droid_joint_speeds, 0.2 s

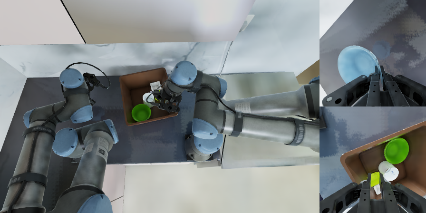R joints -12 -39 -145 -72 85 -93, 201 -122 178, 14 20 -97, 16 96 22, 20. L joints -73 -44 -154 -57 103 50, 240 300 124, 17 28 -95, -50 -80 -32, 6. Camera -143 -106 890, 40 1 -91, -2 -100 -2

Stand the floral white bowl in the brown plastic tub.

[-0.20, 0.60, 0.11, -0.95, -0.25, -0.04, 0.78, -1.01, -0.28, 0.28, 0.02, -0.04, 0.04, 1.00]
